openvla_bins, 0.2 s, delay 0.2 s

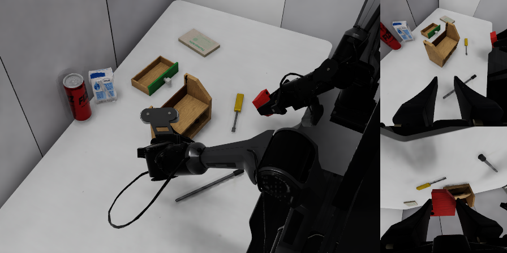R 204 -56 1214, -63 30 72, -51 53 -67, 49. L -38 45 1074, 7 -9 99, 100 -4 -7, 35. Camera 1023, 0 -64 -77

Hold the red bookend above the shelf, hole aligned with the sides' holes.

126 127 123 136 114 118 98 145 116 130 127 138 118 91
